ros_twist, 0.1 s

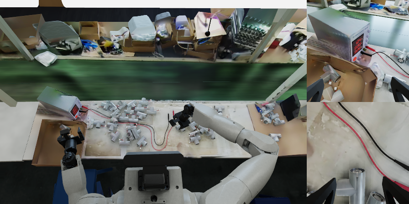R 515 -192 85, -14 27 -95, 87 49 1, 62. L 433 480 213, 90 26 -36, 28 -96 2, 89. Camera 29 20 1322, 48 -3 -88, -2 -100 2

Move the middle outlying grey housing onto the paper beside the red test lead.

right_twist: {linear: {x: -0.012, y: 0.009, z: -0.050}, angular: {x: -0.01, y: 0.04, z: -0.05}}
right_gripper: {position: 0.054}
left_twist: {linear: {x: 0.000, y: 0.000, z: 0.000}, angular: {x: 0.00, y: 0.00, z: 0.00}}
left_gripper: {position: 0.089}
